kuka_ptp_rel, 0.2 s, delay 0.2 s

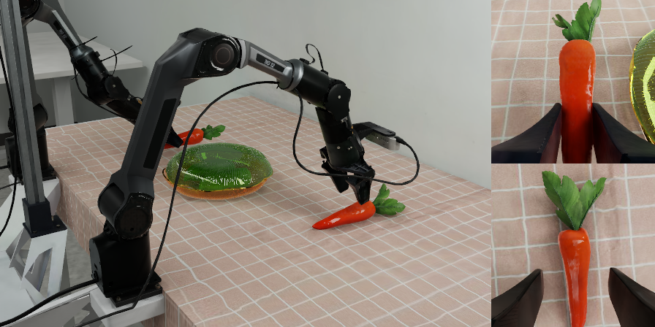R joints -2 116 -83 -1 42 3, 464 -326 68, 32 -3 -95, -9 -100 0, 59. L joints -35 90 -27 -62 -26 34, 318 171 60, 72 -5 -69, -7 -100 1, 25. Camera -303 -1120 543, 51 78 -36, 84 -54 0

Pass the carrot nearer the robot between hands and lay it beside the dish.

R: PTP_REL {A1 0.06, A2 1.90, A3 0.64, A4 -0.15, A5 -2.66, A6 0.27}
R: GRIP(60.1)
L: PTP_REL {A1 0.29, A2 2.99, A3 0.93, A4 5.13, A5 -2.50, A6 -5.77}
L: GRIP(0.0)
